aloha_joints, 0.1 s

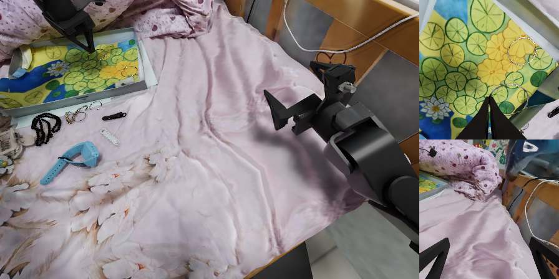R joints -6 39 36 -131 -9 -18 29, 492 -131 140, 91 42 -5, 41 -85 33, 99. L joints 91 -43 -109 57 94 -26 -69, 675 350 81, 6 -5 -100, -63 -77 0, 2. Torso joints 220. Base. Camera 218 27 401, 48 0 -87, 0 -100 0
[1.594, -0.753, -1.910, 0.999, 1.638, -0.450, -1.203, 0.02, -0.108, 0.679, 0.621, -2.285, -0.161, -0.308, 0.512, 0.99, 0.220, 0.000, 0.000, 0.000]

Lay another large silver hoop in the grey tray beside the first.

[1.529, -0.693, -1.914, 0.867, 1.628, -0.496, -1.148, 0.00, -0.108, 0.679, 0.621, -2.285, -0.161, -0.308, 0.512, 0.99, 0.220, 0.000, 0.000, -0.002]
